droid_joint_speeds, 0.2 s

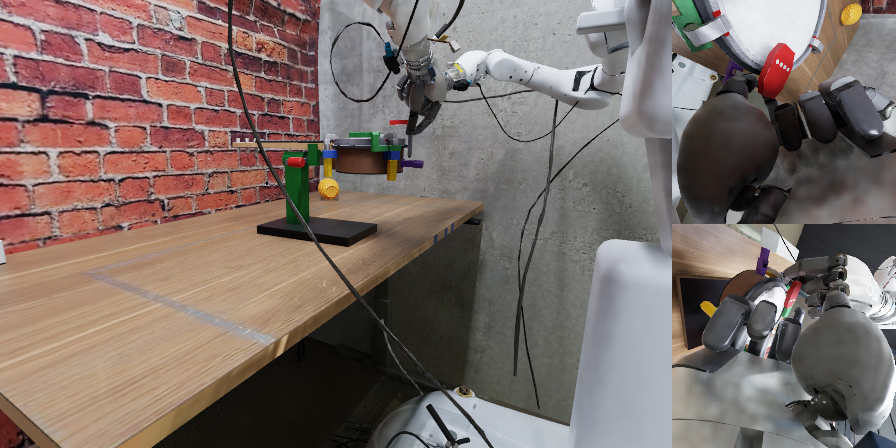R joints -76 -67 23 -138 47 -23 39, 351 -79 339, -46 75 -48, -87 -27 42, 26, tips -64 -145 228, -60 -178 227, -30 -140 134, -6 -137 139, 10 -146 127. L joints -1 67 56 -138 46 -44 -16, 347 0 254, 50 -5 -86, 3 -100 8, 5, tips -53 163 213, -53 177 215, -28 153 120, -7 157 116, 12 161 110. Camera 28 820 242, 52 -83 -22, -85 -53 0

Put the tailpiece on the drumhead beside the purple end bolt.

[0.00, 0.00, 0.00, 0.00, 0.00, 0.00, 0.00, 0.70, 0.000, 0.000, 0.000, 0.000, 0.000, 0.000, 0.000, 0.000, 0.000, 0.000, 0.000, 0.000, 0.000, 0.000, 0.000, 0.00, -0.02, 0.02, -0.02, -0.03, 0.01, -0.07, 1.00, 0.000, 0.000, 0.000, 0.000, 0.000, 0.000, 0.000, 0.000, 0.000, 0.000, 0.000, 0.000, 0.000, 0.000, 0.000]
